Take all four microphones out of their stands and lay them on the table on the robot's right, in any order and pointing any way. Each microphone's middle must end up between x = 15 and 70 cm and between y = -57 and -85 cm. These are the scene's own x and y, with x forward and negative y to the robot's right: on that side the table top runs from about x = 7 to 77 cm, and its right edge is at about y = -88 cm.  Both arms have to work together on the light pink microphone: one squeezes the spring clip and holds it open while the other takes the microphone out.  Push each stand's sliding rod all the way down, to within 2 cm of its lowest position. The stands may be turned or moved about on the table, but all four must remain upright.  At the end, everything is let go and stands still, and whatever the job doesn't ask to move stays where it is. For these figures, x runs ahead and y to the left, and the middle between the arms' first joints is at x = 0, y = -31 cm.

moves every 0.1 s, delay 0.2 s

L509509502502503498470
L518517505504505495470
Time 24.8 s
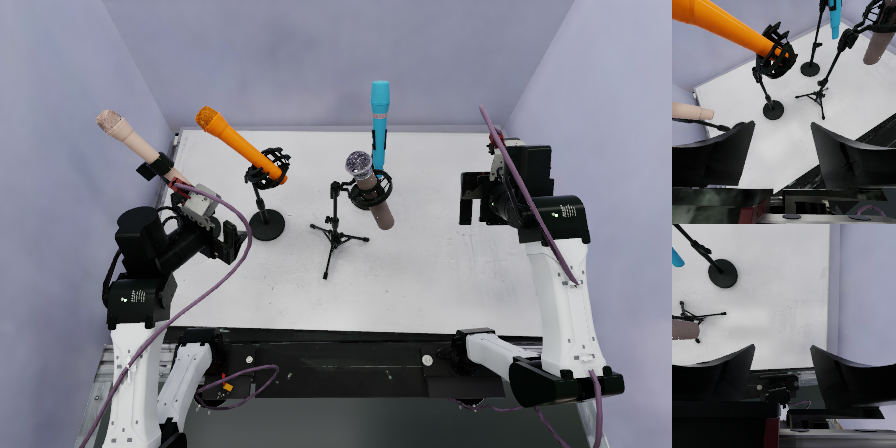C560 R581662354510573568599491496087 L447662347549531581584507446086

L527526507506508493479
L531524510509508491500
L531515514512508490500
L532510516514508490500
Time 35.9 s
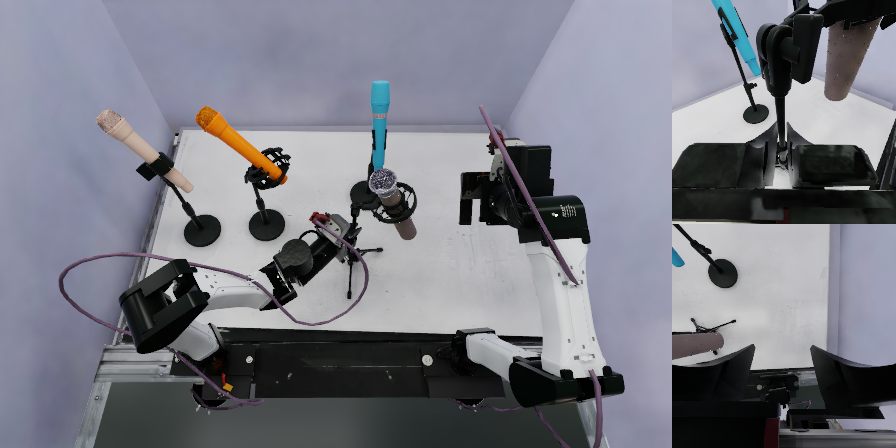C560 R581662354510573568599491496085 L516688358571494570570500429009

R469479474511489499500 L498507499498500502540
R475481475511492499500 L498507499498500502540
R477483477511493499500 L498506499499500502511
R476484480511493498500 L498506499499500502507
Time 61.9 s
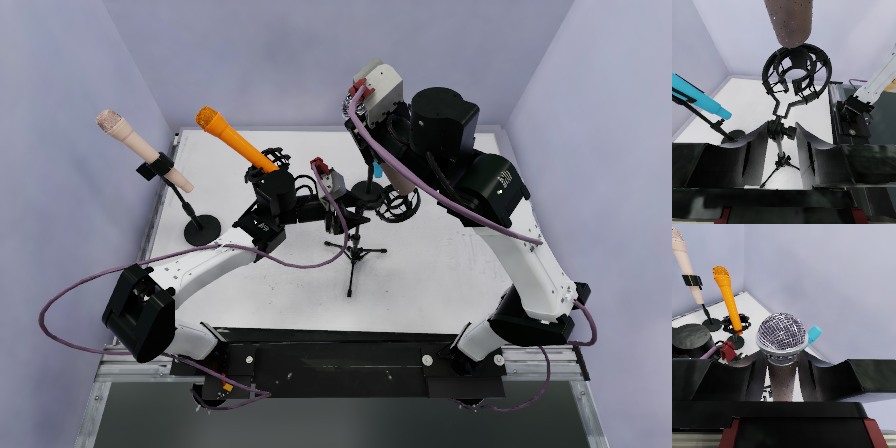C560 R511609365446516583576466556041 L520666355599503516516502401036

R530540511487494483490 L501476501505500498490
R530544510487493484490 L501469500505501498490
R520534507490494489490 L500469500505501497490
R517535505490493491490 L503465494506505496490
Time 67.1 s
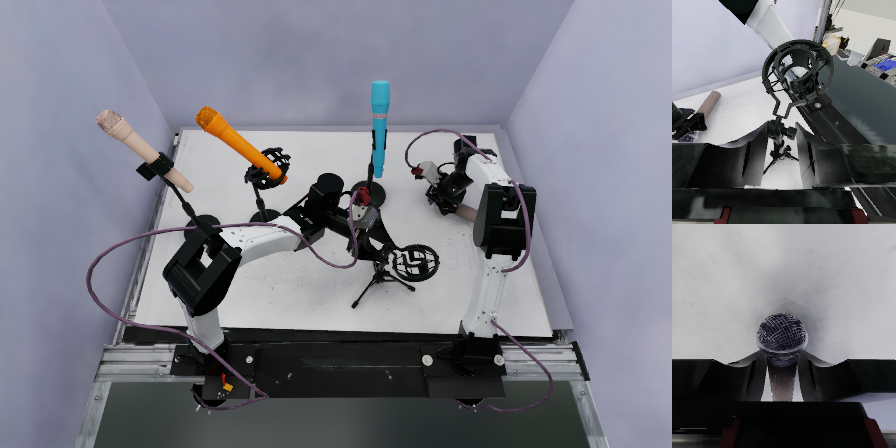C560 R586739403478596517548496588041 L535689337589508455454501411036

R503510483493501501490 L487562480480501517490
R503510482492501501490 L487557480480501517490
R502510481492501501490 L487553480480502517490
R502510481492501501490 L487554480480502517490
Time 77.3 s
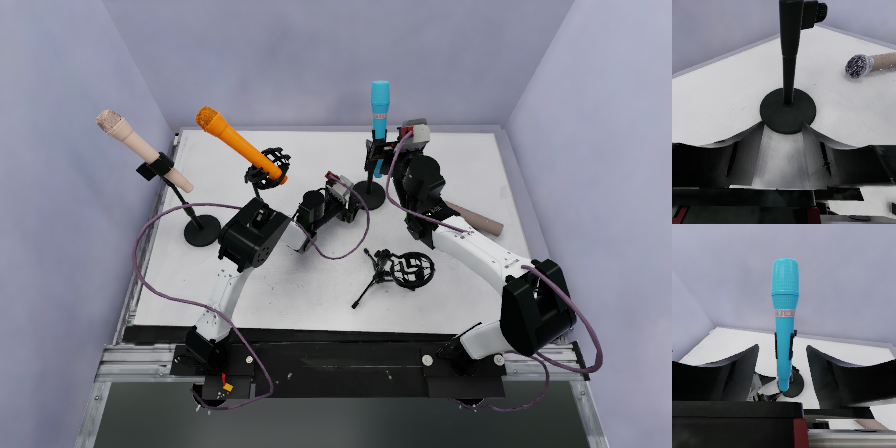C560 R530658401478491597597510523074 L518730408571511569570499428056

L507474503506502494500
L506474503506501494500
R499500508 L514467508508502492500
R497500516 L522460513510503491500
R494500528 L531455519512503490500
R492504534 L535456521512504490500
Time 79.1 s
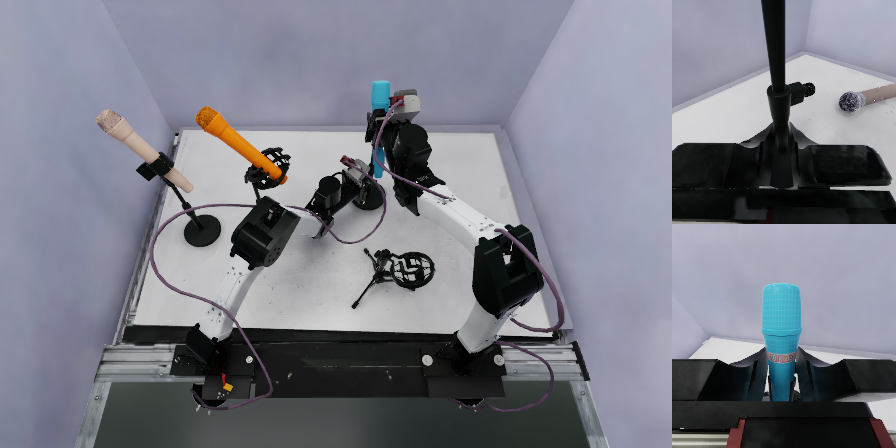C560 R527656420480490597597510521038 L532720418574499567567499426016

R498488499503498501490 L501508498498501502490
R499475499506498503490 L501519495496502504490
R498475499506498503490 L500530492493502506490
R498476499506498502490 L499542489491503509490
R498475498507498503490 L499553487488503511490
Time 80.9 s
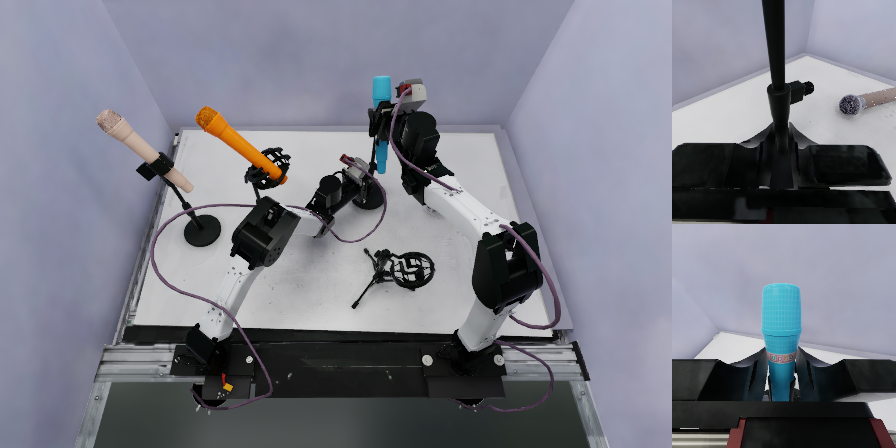C560 R527655423470496595594515530037 L532719419573498569569496427016

R495428513512497508490 L499564480489507516490
R499419511515498509490 L501565478490507517490
R502419503519499510490 L502566476490508517490
R502419501520500510490 L502566476490508517490
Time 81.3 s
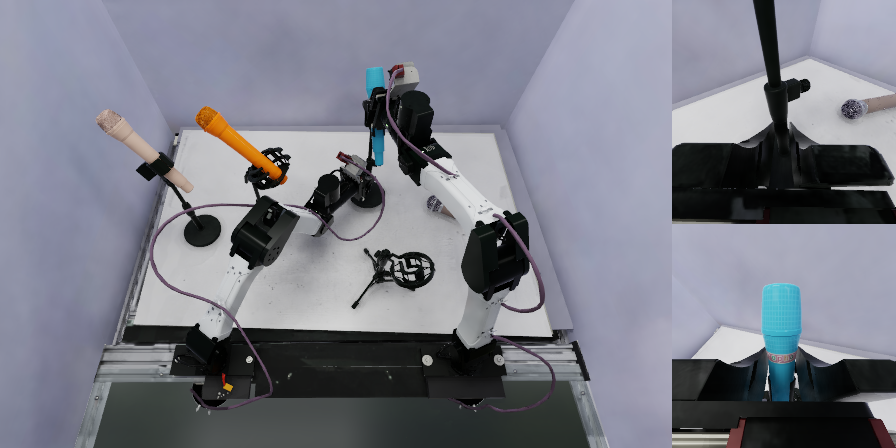C560 R524655430467505594594515532037 L531719420571497570570494429018

R504419498523500511490 L503567475490509517490
R504419497523500511490 L503567475490509517490
R504419497524500511490 L503567475490509517490
R504419497524500511490 L503567475490509517490
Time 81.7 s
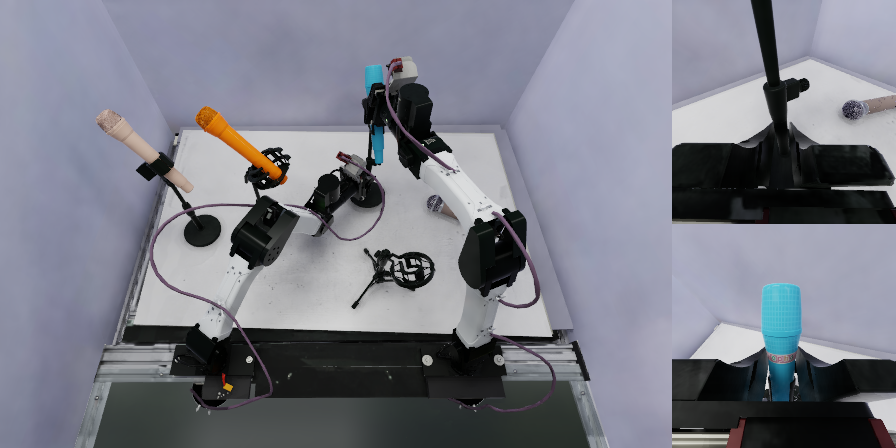C560 R524655431466509594594515532037 L530718421571497571571494429018

R504420497524500511490 L503566475489509517490
R503420497524500511490 L503567475489509517490
R501434500517500508490 L502563476489508516484
R499451505508499504490 L501549483490505511484
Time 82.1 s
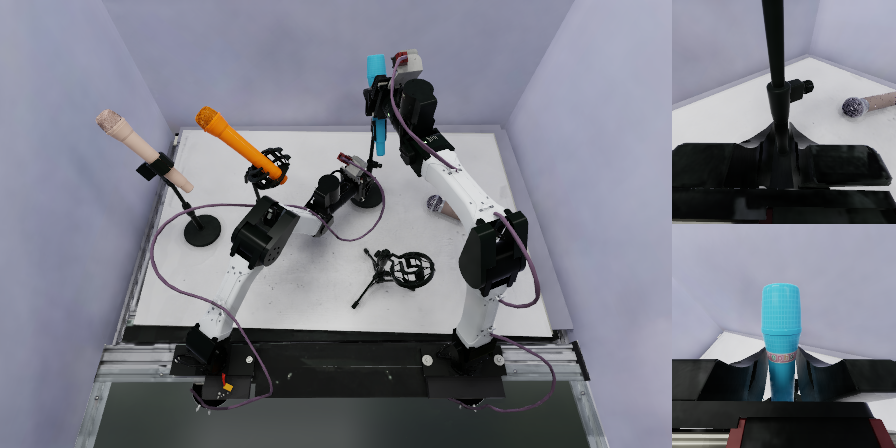C560 R525645432467498594593516533037 L531720420572498570570496428016

R499453511505499502490 L500536488492503508484
R497469515 L500523492494502505490
R496492517496499498490 L500511497497501502490
R495513514492499497490 L500513497496501503490
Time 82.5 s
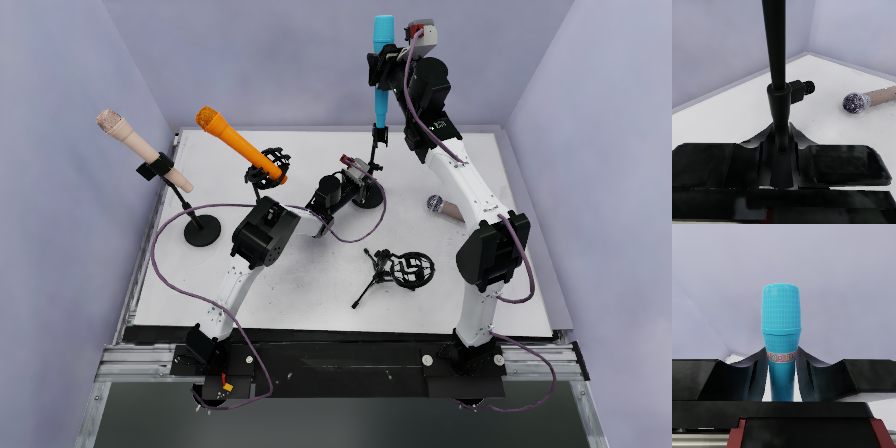C560 R525623434469480593592517535037 L531720420573498569569499427016

R495521510492499497490 L500513496496501503490
R496521504493498497490 L501514496496501503490
R497514502495498498490 L501514496496501503490
R497510501497499499490 L501514496496501503490
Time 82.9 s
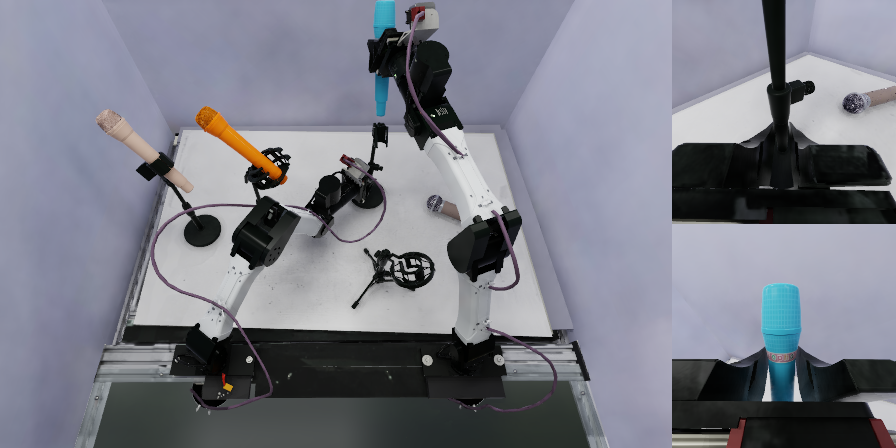C560 R525620437469482593592518534037 L531720420573498569569499427016

R496509501498498499490 L501514496496501503490
R497507501 L501514496496501503490
R497507501 L501514496496501503490
R496507501 L501513496496501503490
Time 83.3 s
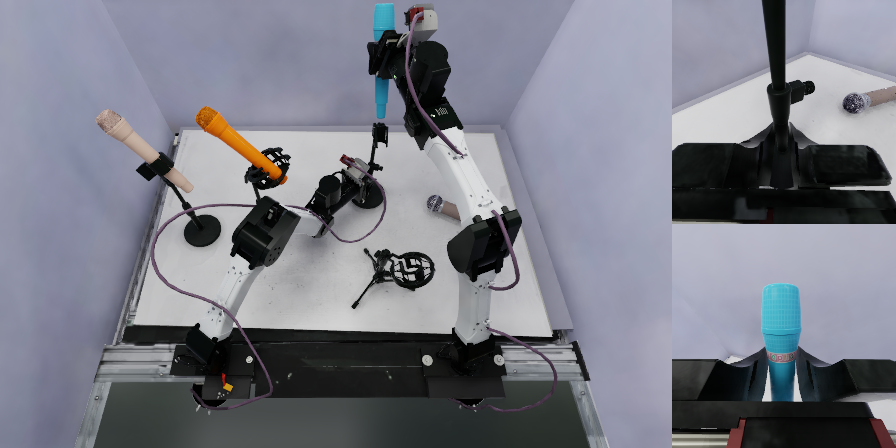C560 R525622437469484594592518534037 L531720420573498569569499427016

R496507501 L501514496496501503490
R496507501 L501513496496501503490
R496507501 L501513496496501503490
R496507501 L501513496496501503490
R497507501 L501513496496501503490
R497507501 L501513496496501503490
R497507501 L501513496496501503490
R498507502 L501512496497501502490
R498507502 L501511496497501502490
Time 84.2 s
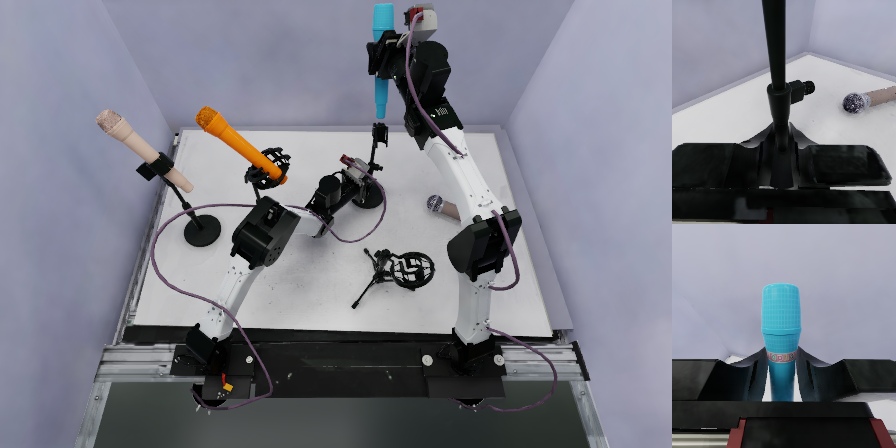C560 R525622437468484593592518535037 L531720420573498569569499427016

R498507502 L501511496497501502490
R498507502 L501512496497501502490
R498507502 L500512496497501502490
R498507502 L500512496496501502490
R499506502 L500513496496501503490
R499506502 L500513496496501503490
R500504501 L500512496497501502490
R500503500 L500511497497501502490
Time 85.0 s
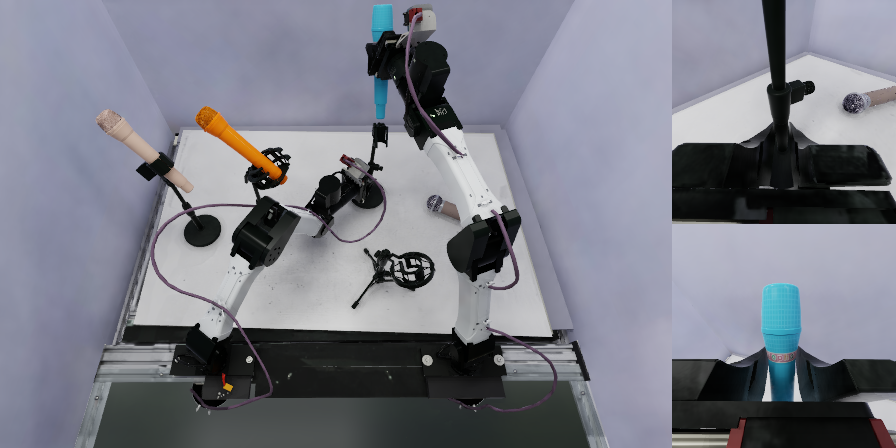C560 R524622438467484593592517535037 L531720420573498569569499427016

R500503500 L500511497497501502490
R500503500 L500512497496501503490
R508514499496498496490 L501501499499501500490
R516525498494496493490 L503489501503501498490
R524535497491494490490 L503489501502501498490
R530530491492493489490 L502491501
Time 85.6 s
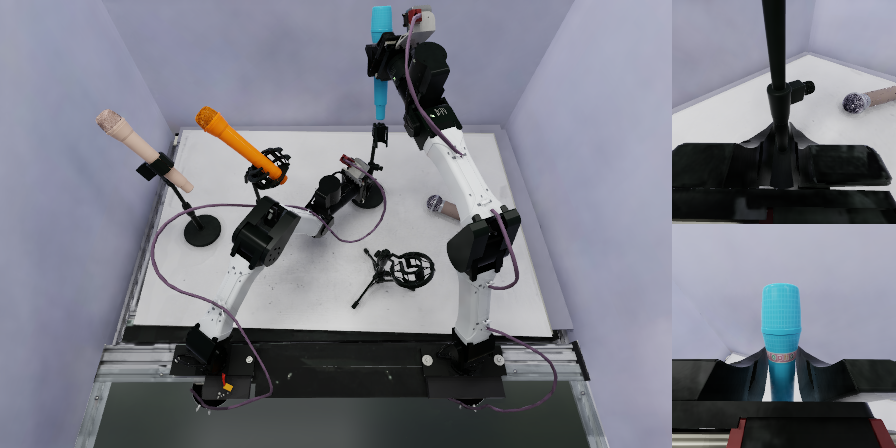C560 R525626438466487593592517536037 L531720420573498569569499427016

R529528485491492487490 L502492501
R527540485489491485490 L501492501
R524553488486489483490 L501492501
R522551488486489484490 L501491501
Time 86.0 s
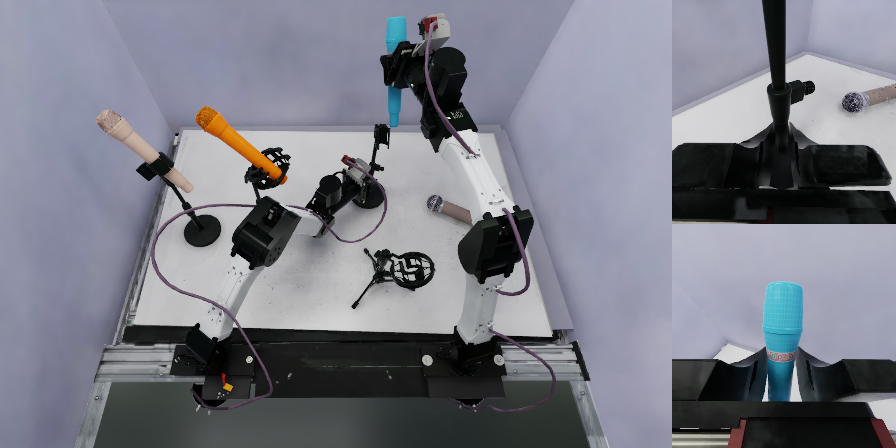C560 R533630439463491592591515538037 L532720419573498568568501427016

R514524486493490489490 L501491501
R514516485496490490490 L501491501
R516518485496490490490 L501491501
R521525484494490488490 L501492501
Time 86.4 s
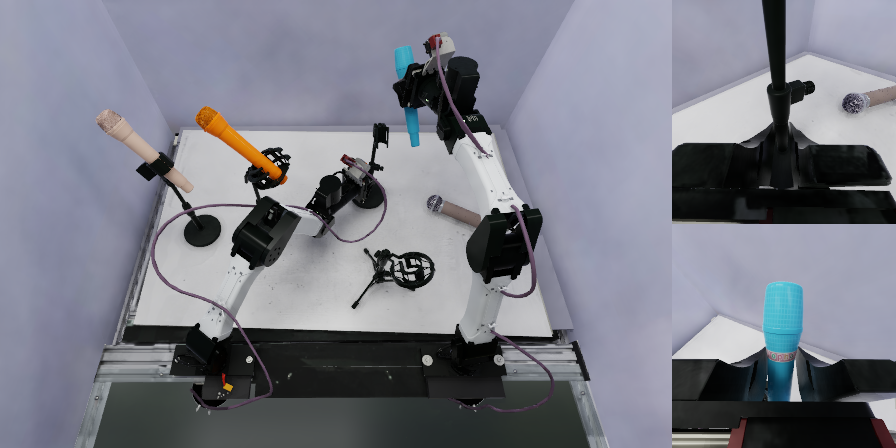C560 R543649438456512589590509544037 L532720419573499569569499427016

R516516485496492490490 L501492501
R519517486496492490490 L501491501
R518521486495490490490 L501491501
R521528486494489489490 L501492501
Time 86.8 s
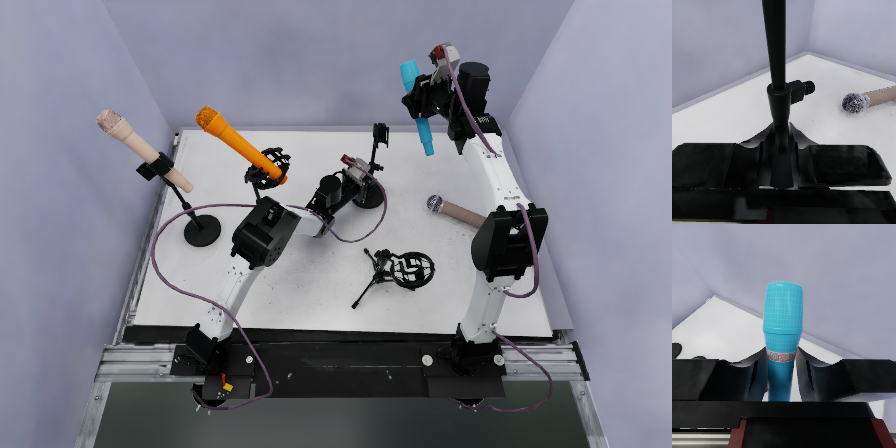C560 R550658437451522584587506549037 L532720419573499569569499427016

R514524488495491491490 L501492501
R517530490494491490490 L501492501502500498540
R517536491492490490490 L501492501502500498540
R520545491490489489490 L501490501503500498536
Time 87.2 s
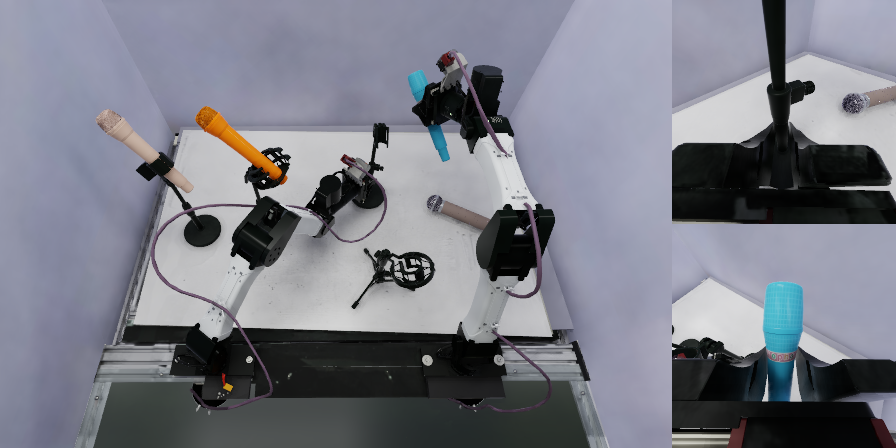C560 R557663434448530580584501554037 L532720419573499569569499427018

R514535492492491491490 L501483502505500496500
R517529492494491491490 L501479502506500495500
R517522491496491491490 L502477503507500495500
R521523492496489491490 L502476503507500495500
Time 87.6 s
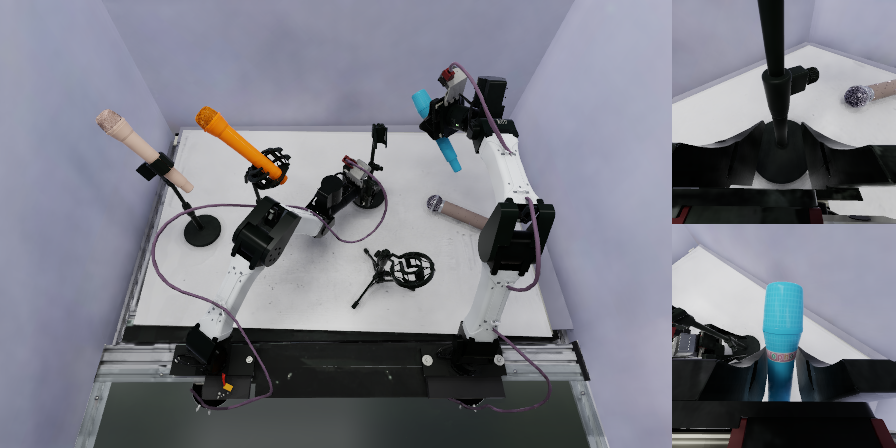C560 R563678433447543573581501559037 L532724419573504569569498427055

R514518493496491493490 L502475503508500494500
R517523492495491493490 L496474497508500494500
R516526490495491493490 L491472492508499494500
R520528490495490493490 L486471486508499494500
